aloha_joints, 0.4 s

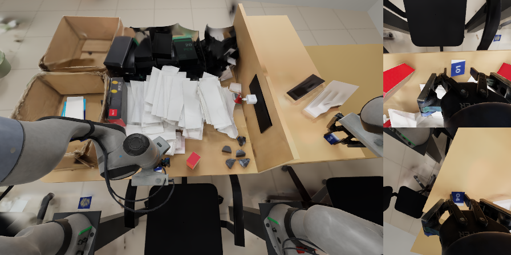R joints -25 -33 -2 -158 -2 125 35, 307 -602 230, -2 0 -100, 86 50 -2, 40. L joints -14 14 -33 -150 25 161 -70, 259 116 24, -1 0 -100, 0 100 0, 74. Camera 124 -26 793, 40 -4 -92, -4 -100 3
[-0.244, 0.247, -0.579, -2.624, 0.428, 2.808, -1.215, 0.84, -0.428, -0.574, -0.029, -2.757, -0.040, 2.176, 0.616, 0.45]

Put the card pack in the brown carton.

[-0.244, 0.247, -0.579, -2.624, 0.428, 2.808, -1.215, 0.84, -0.426, -0.633, -0.026, -2.681, -0.037, 2.041, 0.615, 0.00]
